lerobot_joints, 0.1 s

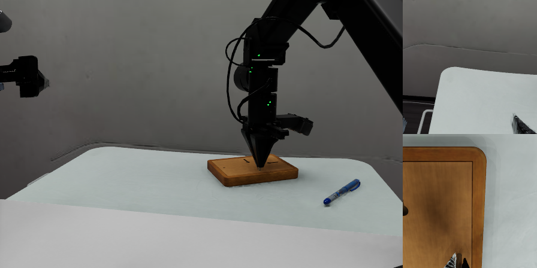R joints 26 138 108 -60 1 88, 417 -112 41, -2 -1 -100, -89 -45 2, 6. L joints 6 0 2 -8 10 -5, 244 294 212, 97 -8 -21, -6 -99 9, 88. Camera -310 -108 279, 96 16 -24, 16 -99 0
{"right_j1.pos": 25.9, "right_j2.pos": 137.8, "right_j3.pos": 108.5, "right_j4.pos": -59.8, "right_j5.pos": 0.7, "right_j6.pos": 87.7, "right_grip.pos": 7, "left_j1.pos": 5.8, "left_j2.pos": 0.4, "left_j3.pos": 1.8, "left_j4.pos": -8.0, "left_j5.pos": 10.2, "left_j6.pos": -5.2, "left_grip.pos": 100}

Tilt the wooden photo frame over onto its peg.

{"right_j1.pos": 26.3, "right_j2.pos": 137.0, "right_j3.pos": 107.2, "right_j4.pos": -59.3, "right_j5.pos": 0.6, "right_j6.pos": 86.0, "right_grip.pos": 0, "left_j1.pos": 0.7, "left_j2.pos": 0.7, "left_j3.pos": 2.1, "left_j4.pos": -9.0, "left_j5.pos": 5.5, "left_j6.pos": -7.6, "left_grip.pos": 61}
